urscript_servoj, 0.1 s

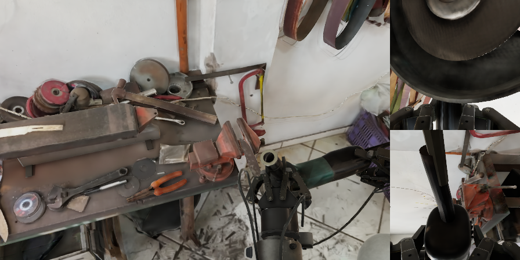R joints -36 12 -27 -154 66 84 -79, 324 -438 200, 62 78 -10, -4 -9 -100, 70. L joints 51 -20 -133 -135 106 110 0, 310 -194 295, 95 -29 6, 29 87 -40, 34. Camera -5 65 926, 58 -13 -81, -21 -98 0
servoj([-0.6346, 0.2095, -0.4738, -2.6888, 1.1480, 1.4643, -1.3853]) # right
rq_move(52) # right
servoj([0.8974, -0.3568, -2.3159, -2.3556, 1.8548, 1.9263, 0.0042]) # left
rq_move(157) # left

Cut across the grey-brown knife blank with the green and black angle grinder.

servoj([-0.6322, 0.2423, -0.4606, -2.6810, 1.1788, 1.4754, -1.4558]) # right
rq_move(164) # right
servoj([0.9098, -0.3886, -2.3270, -2.3496, 1.8218, 1.9718, -0.0437]) # left
rq_move(254) # left
